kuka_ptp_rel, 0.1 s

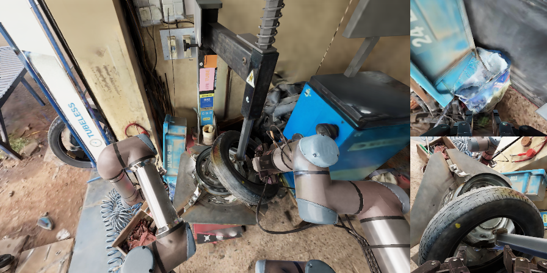R joints 91 -128 120 -109 -77 79, 327 -104 1054, 43 22 -87, 85 23 48, 52. L joints -57 -154 -114 5 72 -108, 560 419 408, 27 -19 -94, -63 -78 -2, 28. Camera -72 74 1627, 69 4 -72, 6 -100 0

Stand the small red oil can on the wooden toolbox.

R: GRIP(51.7)
L: PTP_REL {A1 -0.95, A2 1.57, A3 1.23, A4 -3.02, A5 0.02, A6 0.35}
L: GRIP(28.5)
